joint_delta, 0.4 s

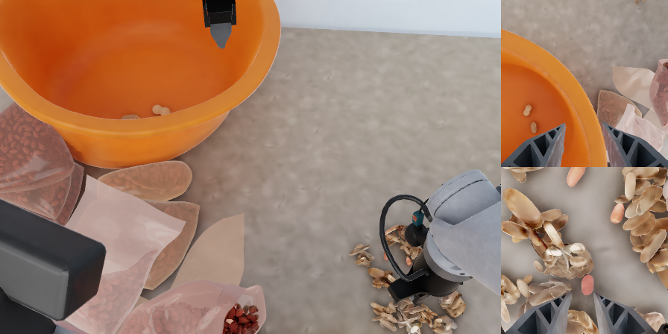R joints 5 -47 -52 -84 82 41 15, 400 -273 13, -1 1 -100, 75 -66 -1, 17. L joints -50 -88 68 -72 -96 47 -62, 470 90 353, 0 0 -100, -87 -49 0, 28. Camera 1 -166 856, 51 23 -83, 41 -91 0

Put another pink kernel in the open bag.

R499486501509538506475493 L500500500500500500500501
